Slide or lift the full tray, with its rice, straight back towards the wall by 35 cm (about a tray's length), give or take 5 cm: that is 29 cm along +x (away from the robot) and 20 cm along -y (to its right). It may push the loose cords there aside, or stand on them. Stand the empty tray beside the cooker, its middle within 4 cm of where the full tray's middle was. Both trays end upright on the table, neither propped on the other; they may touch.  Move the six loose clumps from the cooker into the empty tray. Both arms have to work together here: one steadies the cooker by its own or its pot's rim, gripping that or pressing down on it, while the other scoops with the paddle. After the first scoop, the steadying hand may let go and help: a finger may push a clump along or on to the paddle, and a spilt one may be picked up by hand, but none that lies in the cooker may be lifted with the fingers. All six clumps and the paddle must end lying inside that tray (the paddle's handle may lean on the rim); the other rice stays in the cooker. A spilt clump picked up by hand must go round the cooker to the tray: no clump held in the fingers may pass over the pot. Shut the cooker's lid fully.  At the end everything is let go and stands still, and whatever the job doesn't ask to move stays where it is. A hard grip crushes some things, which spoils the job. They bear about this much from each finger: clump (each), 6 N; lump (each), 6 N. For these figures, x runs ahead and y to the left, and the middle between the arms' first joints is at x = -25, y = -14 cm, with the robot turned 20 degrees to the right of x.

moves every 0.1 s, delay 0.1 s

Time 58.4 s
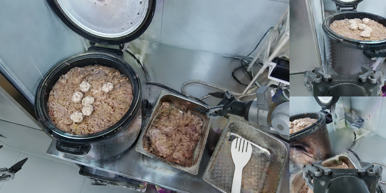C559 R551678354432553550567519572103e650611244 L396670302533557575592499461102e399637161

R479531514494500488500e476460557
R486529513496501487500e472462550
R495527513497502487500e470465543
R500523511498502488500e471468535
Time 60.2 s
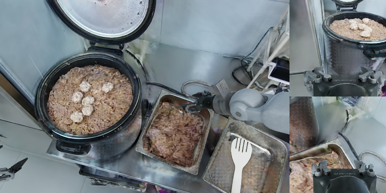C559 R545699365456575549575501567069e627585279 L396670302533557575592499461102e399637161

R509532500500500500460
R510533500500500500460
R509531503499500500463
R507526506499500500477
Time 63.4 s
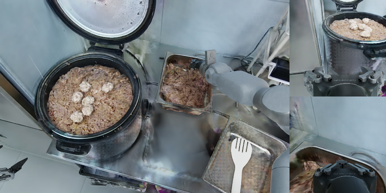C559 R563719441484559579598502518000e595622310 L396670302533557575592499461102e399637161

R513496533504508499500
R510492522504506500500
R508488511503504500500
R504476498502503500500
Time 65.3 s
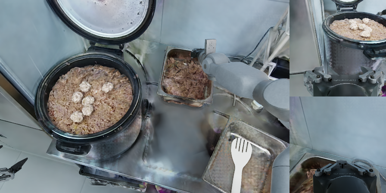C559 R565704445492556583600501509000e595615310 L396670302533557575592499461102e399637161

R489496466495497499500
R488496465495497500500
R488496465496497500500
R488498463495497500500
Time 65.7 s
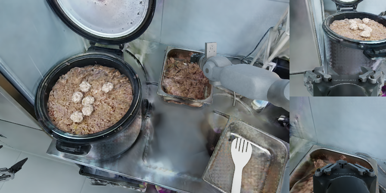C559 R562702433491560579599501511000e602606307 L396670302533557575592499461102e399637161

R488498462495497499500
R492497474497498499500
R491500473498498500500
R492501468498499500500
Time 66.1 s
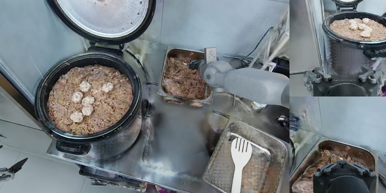C559 R558701420489564576599501514000e607599302 L396670302533557575592499461102e399637161

R489502462497498500500
R491501474
R492502474
R492503469
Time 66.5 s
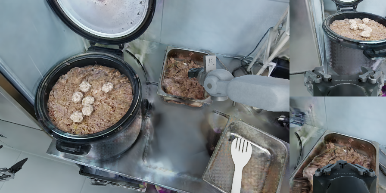C559 R555701409488566574599501515000e611596299 L396670302533557575592499461102e399637161

R488505461
R491504472
R492504473
R492503469
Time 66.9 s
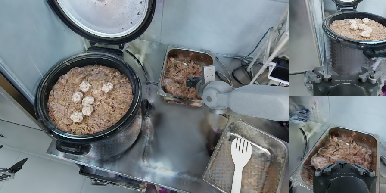C559 R552702397488566574599501515000e614594296 L396670302533557575592499461102e399637161

R489505462
R491505472
R492506473
R492506469
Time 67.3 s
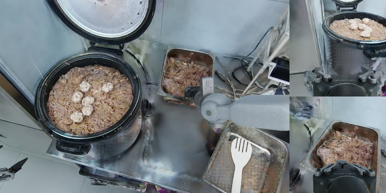C559 R549703385488566574599501515000e616593294 L396670302533557575592499461102e399637161

R489508463
R490518467
R492527473
R496526480
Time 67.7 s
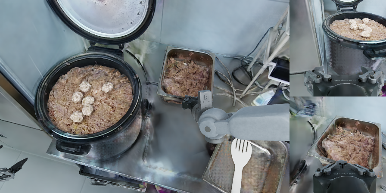C559 R546706374488565575599501515000e616595295 L396670302533557575592499461102e399637161

R498528492
R500532503
R502526503
R505517513
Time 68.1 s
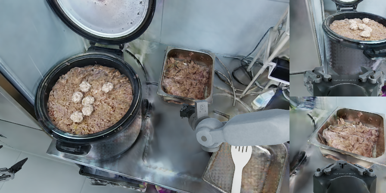C559 R546718371488566574599501515000e614601298 L396670302533557575592499461102e399637161

R506512525
R510510532
R510505533
R509501533
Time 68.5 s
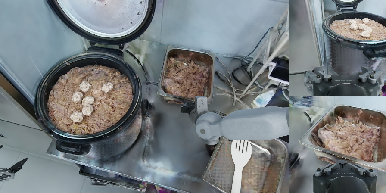C559 R548723379487567573599501516000e612604300 L396670302533557575592499461102e399637161

R512496537
R512494527502502499500
R509492515502502499500
R501485494502501499540
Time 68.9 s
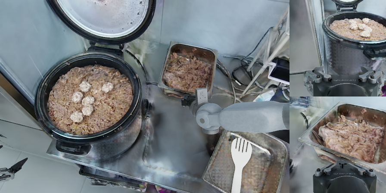C559 R550723387487568572599501516000e611605301 L396670302533557575592499461102e399637161

R496476480502501500540
R495466472500498500540
R498461470499496499534
R509466474498494498522
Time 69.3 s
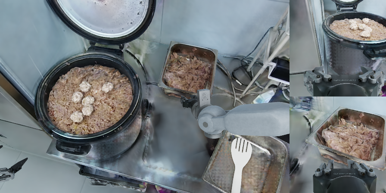C559 R549713380487567573599500517043e615598296 L396670302533557575592499461102e399637161

R517478474496491496512
R522485479497492496500
R523487481497491497500
R526491479496489496500
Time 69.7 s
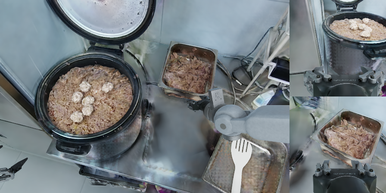C559 R556704370482571568596497529059e625588284 L396670302533557575592499461102e399637161

R531490479496489495500
R531490478496490495500
R531490479496490495500
R530491479496490495500
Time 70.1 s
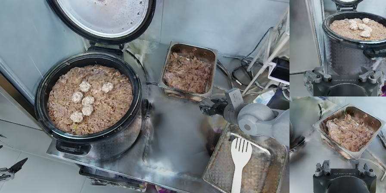C559 R567700362476576560589492545059e633583269 L396670302533557575592499461102e399637161

R532493481497491495500
R533496482497492495500
R534499482497492495500
R523498490499496497500
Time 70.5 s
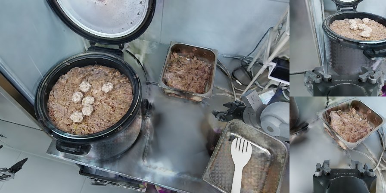C559 R579698353474581553581489558059e638580257 L396670302533557575592499461102e399637161

R524501490500497497500
R529503485499494495500
R535505482499494495500
R526502490500496496500
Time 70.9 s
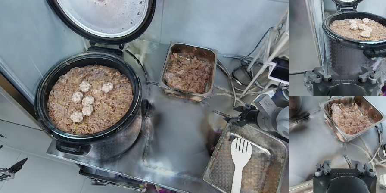C559 R589698348474583550575485564059e640579249 L396670302533557575592499461102e399637161

R526503489499497496500
R530503486499494495500
R537504484499494494500
R528502488499496496500
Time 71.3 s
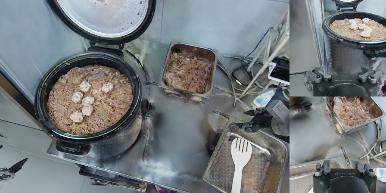C559 R598699344475584548570482569059e640577244 L396670302533557575592499461102e399637161

R527502488500496496500
R531503486500494494500
R537505482499495494500
R527502488499496496500
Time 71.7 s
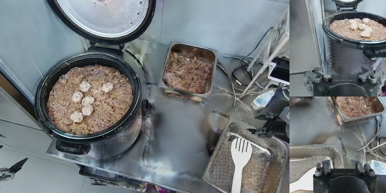C559 R611700338476586545561477575059e638572241 L396670302533557575592499461102e399637161

R525502489499497496500
R524502489499496495500
R525503488499496495500
R520502491499497497500
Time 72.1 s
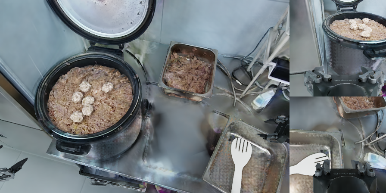C559 R619701334478587544556475579059e636570240 L396670302533557575592499461102e399637161

R517501492499498498500
R513501494500498498500
R512501495500499498500
R510501496500499498500
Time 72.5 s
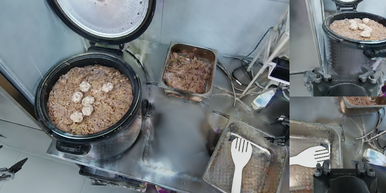C559 R625702331479588542552473581059e635568239 L396670302533557575592499461102e399637161

R509500497
R508500497499499498500
R508500497
R508500497500499498500
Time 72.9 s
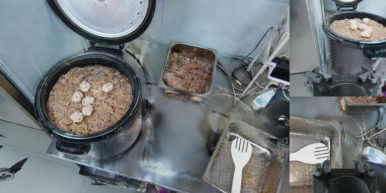C559 R627702330480589542551473582059e635568239 L396670302533557575592499461102e399637161

R508501496
R506501497
R504500499
R503500500
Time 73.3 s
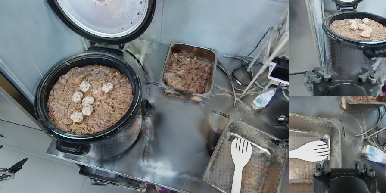C559 R629702329481589542550472582059e635567239 L396670302533557575592499461102e399637161

R503500500
R502500500
R502500499
hold
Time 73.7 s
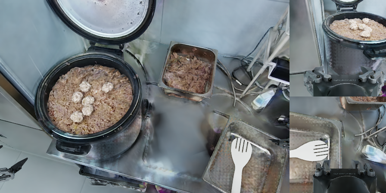C559 R629702329481589542550472582059e635567239 L396670302533557575592499461102e399637161

hold
hold
hold
R499505502500500500486
R498510505500500500486
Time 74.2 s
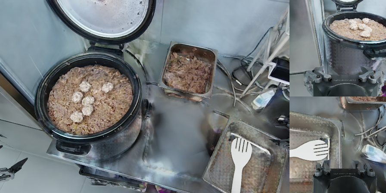C559 R630703329481589542550472582058e635568240 L396670302533557575592499461102e399637161

R495521509499501500489
R494528512
R493529513500501501500
R494528512
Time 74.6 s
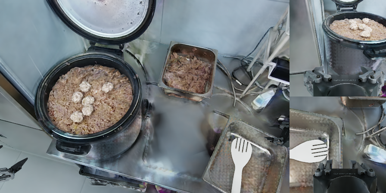C559 R628711333482589542550472582046e638574244 L396670302533557575592499461102e399637161

R495524511
R495521510
R497514508
R498510505
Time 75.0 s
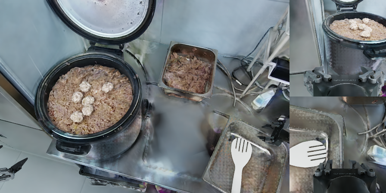C559 R626720337482589542551472582046e641582249 L396670302533557575592499461102e399637161

R499505503500501500460
R499502501500501500460
R498500500500500501465
R499500501500500501477
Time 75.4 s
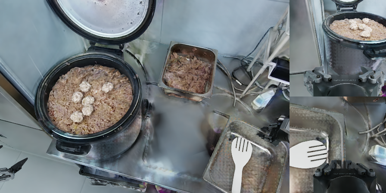C559 R626722338482589542551472581024e642584251 L396670302533557575592499461102e399637161

R499500501501500500477
R499500501501500500477
R499498501
R500496501501500500490
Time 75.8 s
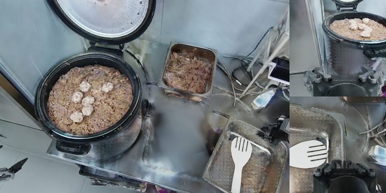C559 R626722338482589542551472581024e642584250 L396670302533557575592499461102e399637161

R502494507502500499490e501500496
R504491514503499498490
R506491528503497498490
R509492538503495499490
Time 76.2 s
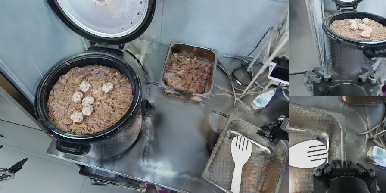C559 R626721340482589543550471582024e642584251 L396670302533557575592499461102e399637161

R509494533502496499490
R503496533502494498490
R495498535501491499490
R495497536501491499490
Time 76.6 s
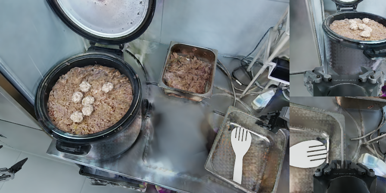C559 R626720352479588542543470585024e640587259 L396670302533557575592499461102e399637161

R489496534502490499490
R480497531501487499490
R478498526501488499490
R475497520501488499490
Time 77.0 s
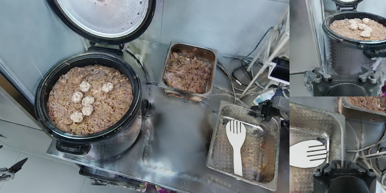C559 R620719363472588539529469591024e635589270 L396670302533557575592499461102e399637161

R470498514501486499490
R471498510501487499490
R470500505500488499490
R467500501500486499490
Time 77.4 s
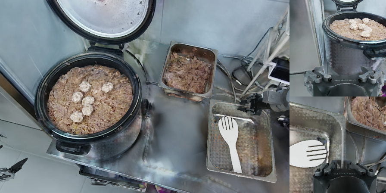C559 R609719368467588535514468594024e631589277 L396670302533557575592499461102e399637161

R467500499500487500490
R467501496500487500490
R464501494500486500490
R466501494499487500490
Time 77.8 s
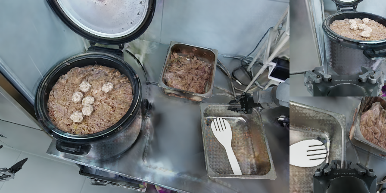C559 R596719367461588528495468595024e626588282 L396670302533557575592499461102e399637161

R466500493499487500490
R464500492500486500490
R467500493500487500490
R467500493500487500490
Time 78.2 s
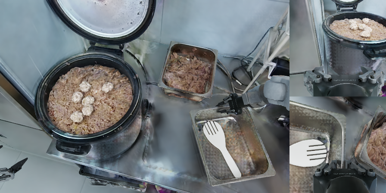C559 R582719364457588520478468592024e622587287 L396670302533557575592499461102e399637161

R464500492500486500490
R466499493500487500490
R466499493500487500490
R464499493501486500490
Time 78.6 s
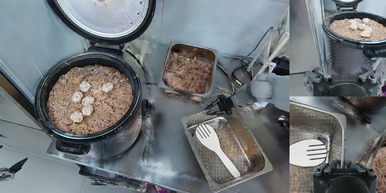C559 R570719361454588511462469587024e617587291 L396670302533557575592499461102e399637161

R465499493501487500490e491504509
R465500494500488501490e492506509
R463500495500487501490
R462498496500487501490
